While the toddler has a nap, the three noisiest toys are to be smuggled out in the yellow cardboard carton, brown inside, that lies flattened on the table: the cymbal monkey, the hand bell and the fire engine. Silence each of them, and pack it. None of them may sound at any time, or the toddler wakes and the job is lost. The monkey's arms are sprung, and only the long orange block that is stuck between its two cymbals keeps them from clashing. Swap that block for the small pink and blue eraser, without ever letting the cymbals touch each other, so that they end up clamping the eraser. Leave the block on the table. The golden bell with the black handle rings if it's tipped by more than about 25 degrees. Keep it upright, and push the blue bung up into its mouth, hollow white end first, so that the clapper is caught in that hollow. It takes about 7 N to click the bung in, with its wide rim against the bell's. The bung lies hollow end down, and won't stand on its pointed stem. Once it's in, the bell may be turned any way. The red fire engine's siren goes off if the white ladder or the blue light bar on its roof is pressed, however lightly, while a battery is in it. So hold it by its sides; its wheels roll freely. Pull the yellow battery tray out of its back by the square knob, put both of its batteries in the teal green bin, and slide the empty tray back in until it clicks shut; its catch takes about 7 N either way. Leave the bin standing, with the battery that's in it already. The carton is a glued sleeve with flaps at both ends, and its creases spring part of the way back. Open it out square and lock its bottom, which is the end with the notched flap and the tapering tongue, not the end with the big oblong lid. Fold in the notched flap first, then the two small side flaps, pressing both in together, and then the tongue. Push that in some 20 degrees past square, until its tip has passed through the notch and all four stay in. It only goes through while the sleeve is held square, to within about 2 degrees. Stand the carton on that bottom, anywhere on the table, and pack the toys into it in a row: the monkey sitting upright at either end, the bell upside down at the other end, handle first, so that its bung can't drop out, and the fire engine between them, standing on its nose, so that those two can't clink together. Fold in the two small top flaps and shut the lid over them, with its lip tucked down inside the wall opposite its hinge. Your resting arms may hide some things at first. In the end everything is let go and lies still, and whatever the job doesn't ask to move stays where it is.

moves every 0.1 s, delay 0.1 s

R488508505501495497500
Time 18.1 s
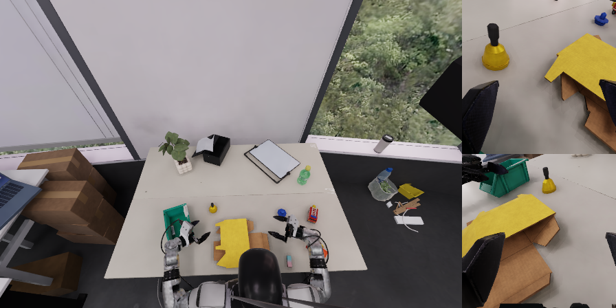C550 R548733338411520540544519588084e586727275 L468737338571535561570480431084e447725265

R476515510502490494500
R475517510502489493500
R476523507502488491500
R476525505503488492500
R478524505504489492500
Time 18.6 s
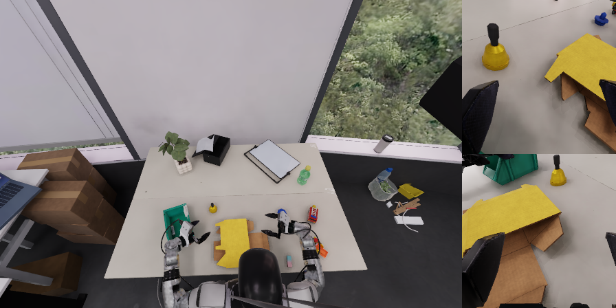C550 R539738342408526528532513594084e583727282 L468737338571535561570480431084e447725265

R483522502504490493500
R487519500504491494500
R489515499504492495500
R490512500504493496500
R492509500503494497500
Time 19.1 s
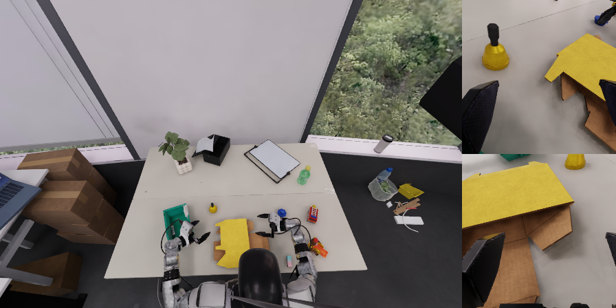C550 R532747343407533517520506598084e577727289 L468737338571535561570480431084e447725265

R493507500502495498500
R496506498502493498500
R498506497503490498500e497490514
R500507496503488497500e495487517
R500505496502490499500
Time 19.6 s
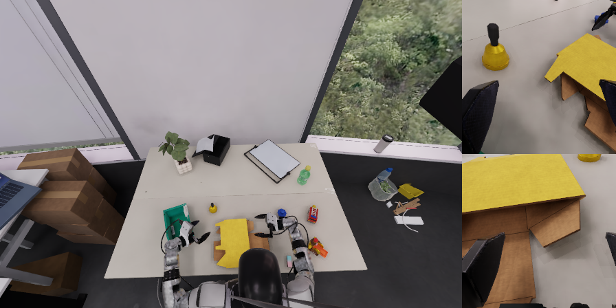C550 R530750342407536508509502600084e575725292 L468737338571535561570480431084e447725265

R499503498500494500500
hold
R498498500
R498497500
R498496501
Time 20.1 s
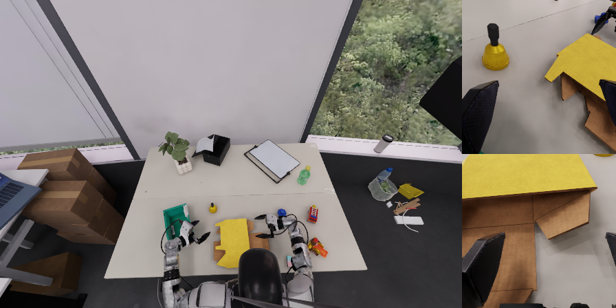C550 R531752341407537501502502600084e574723296 L468737338571535561570480431084e447725265

R498497501
R499498501
hold
hold
R492503501501501500500
R483507501
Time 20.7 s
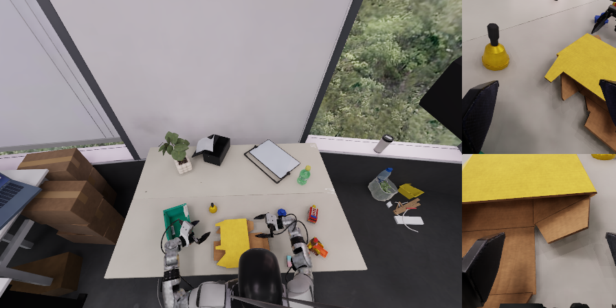C550 R530751341407537501502502600084e573723296 L468737338571535561570480431084e447725265

R478510501501501499500
R479513500
R480512500
R481512500
R481511500
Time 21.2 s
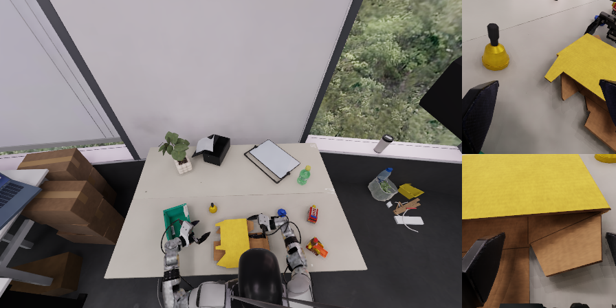C550 R521755342407536502503501600084e569724297 L468737338571535561570480431084e447725265

R482511500
R489508499
R496505497500499498486
R499502495501498499486
R499502494500497499478
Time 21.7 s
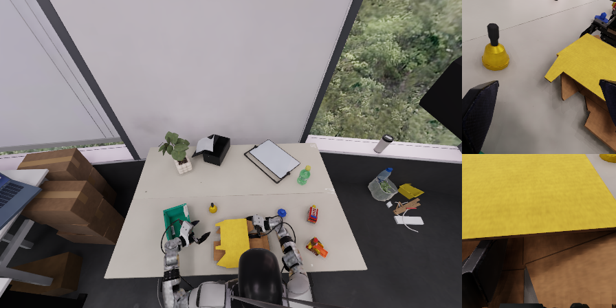C550 R515757342407537502503501600075e565725298 L468737338571535561570480431084e447725265

R499502493500497499485
R499502493500497499478
R499501493500496499485
R499500492500496499478
R501500491500497499483
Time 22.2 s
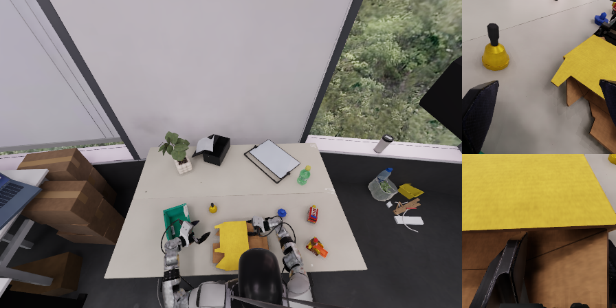C550 R514756340407537499499500600042e566725297 L468737338571535561570480431084e447725265

R501500491500498499476
R501500491499499499483
R501501492499499499476e510499497
R501501492499499499482e510499497
R500502494499499499494
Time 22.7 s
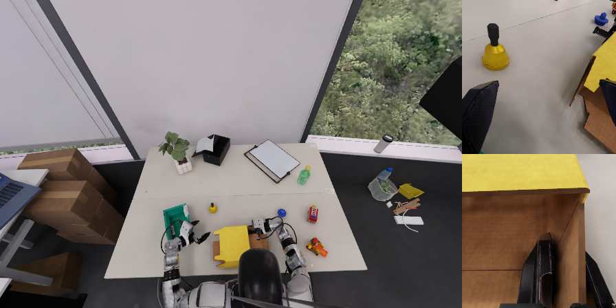C550 R515755337407537496496500600005e569726295 L468737338571535561570480431084e447725265

R499502495
R500502497
R500502498
R501502498
R501502499
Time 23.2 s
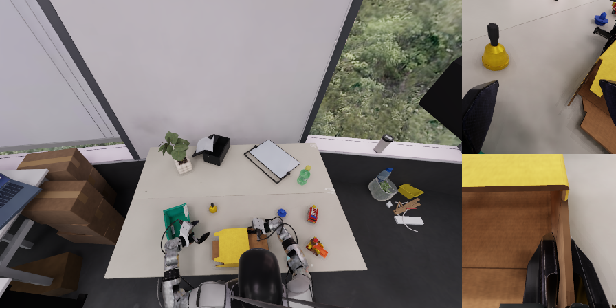C550 R515755336407538495495500600003e570725295 L468737338571535561570480431084e447724265

R501502499
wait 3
R515501498 L508495493501507502500
R530501497501500498499 L515491485502514504500
R536501496501501497499 L521488480504520506500
R534501496501501497499 L523483481507522507500
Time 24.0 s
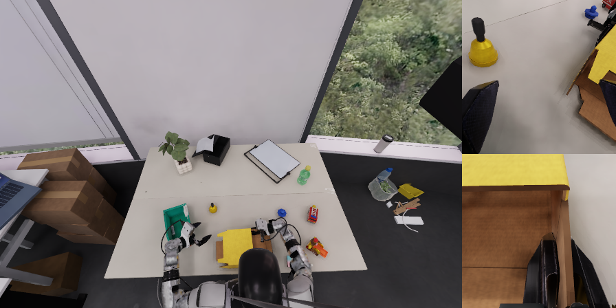C550 R521755335408538496495499600002e573725294 L470738334575537554564479426084e446723264

R524502497 L525485481508522507500
R517505499 L525488480508522507500
R510504500 L526491480508522507500
R507504501 L526493481508522507500
R505504501 L518494488506515505500
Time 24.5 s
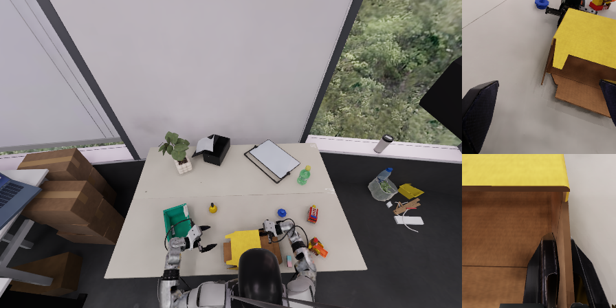C550 R528755334408539496494497600003e577725292 L481734325586540531538489408084e444720264

R505504501 L515496489505513504500
R504504501 L514497488505513504500e494490501
R504504501e505495501 L514497487506514504500e493488502
R504504500e506494502 L511496491505510502500
R502504499 L509496493504508500500
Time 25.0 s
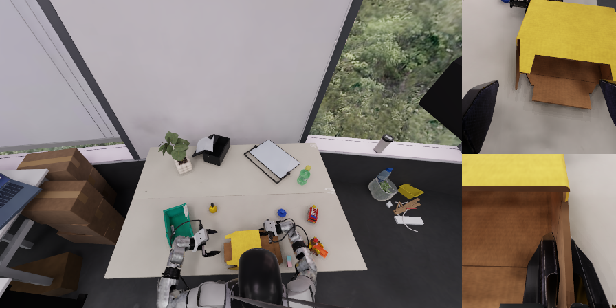C550 R529755334408539496494497600003e577724292 L487734319588545515520494402084e443718265

R501504499 L506498493504508500500
R501503499 L505499493504509500500
R501503499 L504500494504508501500e496492502
R501503499 L503501495504507501500e495490503
R501503499 L504501494503507501500
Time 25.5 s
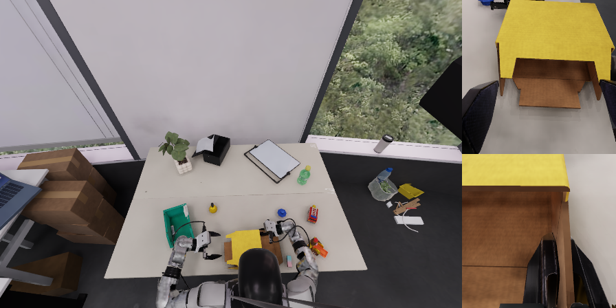C550 R529755334408539496495497600003e578723292 L489735315589546507510495401084e442717265

R501503499 L505498496503506499500
R501503499 L503497498503504499500
R501503499 L501496501504502500500
R501503499 L500495502504501500500
R501503499 L500495502503501500500
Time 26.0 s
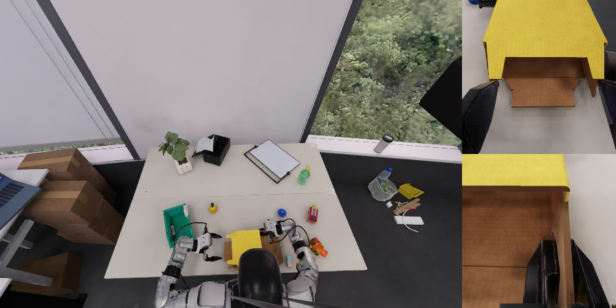C550 R529755334408539496495497600003e578723292 L490737314589546503505495400084e441715265

R501503499 L500495501503501500500
R501503499 L500496502503501500500
R501503499 L500496501
R501503499 L500498501
R501503499
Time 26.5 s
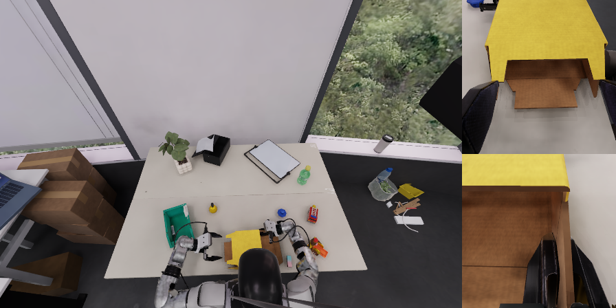C550 R529755334408539496495497600003e578723292 L490736314589546503504498400084e441715266

R501503499
R501503499
R501503499
R501503499
R501503499 L513503501
R501503499 L526506501500499501500
R501503499 L533510500
R501503499 L532514499499499502500
R501503499 L525517500
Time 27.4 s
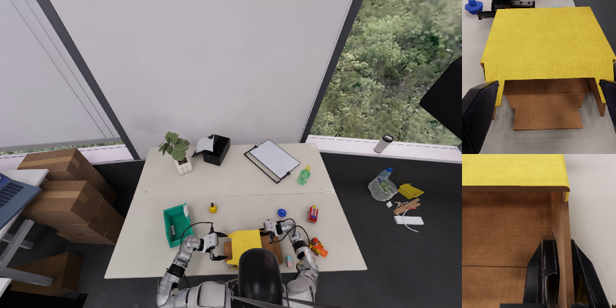C550 R529755334408539496495497600003e578723292 L498736314589545504505499400084e442717267

R501503499 L519520499
R501503499 L514518499
R501503499 L511515500
R501503499 L511514499
R501503499 L512511499
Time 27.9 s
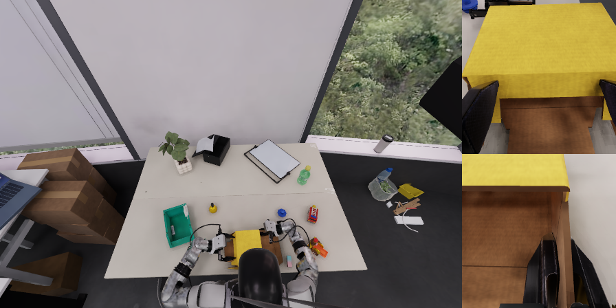C550 R529755334408539496495497600003e578723292 L505741315589545505505500400084e445721269

R500503499 L496513501
R500503499 L479513503
R500503499 L478510504
R500503499 L478510511501496502500
R500503499 L479512517501492504500
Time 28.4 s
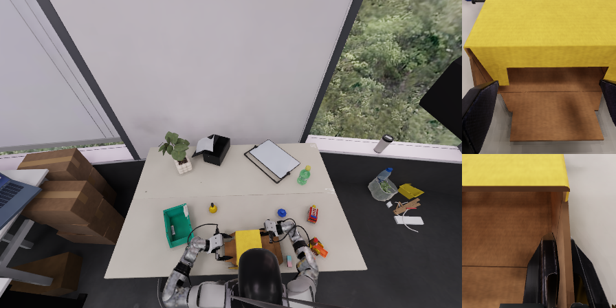C550 R529755334408539496495498600003e578723292 L501745317589546504506498400084e446722270

R500503499 L483516522500489504500
R500503499 L490516524500489504500
R500503499 L502515518500493503500
R500503499 L509517509499497502500
R500503499 L513514497
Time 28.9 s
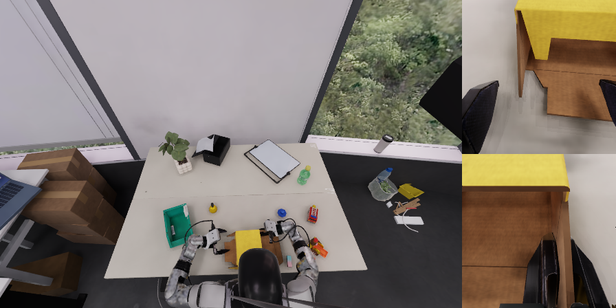C550 R529755334408539496495498600003e578723292 L497750325586548516519499402084e447723271

R500503499 L514511490
R500503498 L513507483
R500503499 L512504479
R500503499 L511503477501509499500
R500503499 L511501478501517498500
